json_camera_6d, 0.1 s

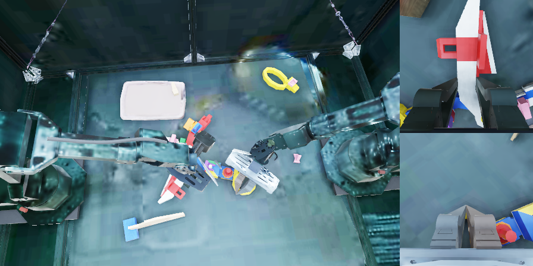R 114 171 757, -32 72 62, -82 -54 20, 0. L -47 128 754, -1 35 94, -79 -58 21, 24. Camera 795, -1 -37 -93
{"right": {"position": [0.114, 0.171, 0.757], "rotation": [-0.481, 0.441, -0.758, -0.816, -0.540, 0.204], "gripper": 0.000}, "left": {"position": [-0.047, 0.128, 0.754], "rotation": [-0.614, 0.736, -0.285, -0.789, -0.578, 0.208], "gripper": 0.024}}

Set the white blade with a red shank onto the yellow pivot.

{"right": {"position": [0.119, 0.173, 0.762], "rotation": [-0.488, 0.453, -0.746, -0.819, -0.533, 0.212], "gripper": 0.000}, "left": {"position": [-0.047, 0.132, 0.763], "rotation": [-0.614, 0.736, -0.285, -0.789, -0.578, 0.207], "gripper": 0.011}}
